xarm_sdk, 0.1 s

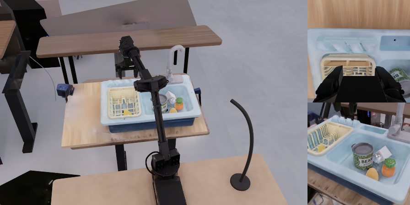R 403 88 127, -2 1 -100, -1 -100 -1, 51. Camera -665 147 927, 74 -12 -67, -15 -99 0
arm.set_servo_cartesian([402.6, 87.5, 126.5, -179.6, 1.1, -0.6])
arm.set_gripper_position(838)

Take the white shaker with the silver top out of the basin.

arm.set_servo_cartesian([382.5, 51.0, 131.2, -175.2, -3.0, -3.6])
arm.set_gripper_position(850)
